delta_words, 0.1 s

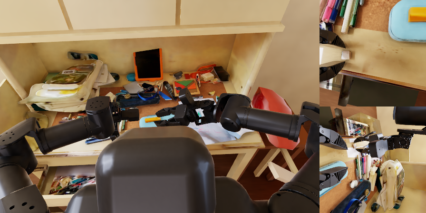R -27 666 539, -89 42 18, 20 0 98, 40. L -223 790 508, 1 100 0, 18 0 -98, 30. Camera 803, -2 74 68, 100 3 0

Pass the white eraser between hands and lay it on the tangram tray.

R right 0 tipaway 0 close 10 L right 3 up 2 tipaway 0 close 30
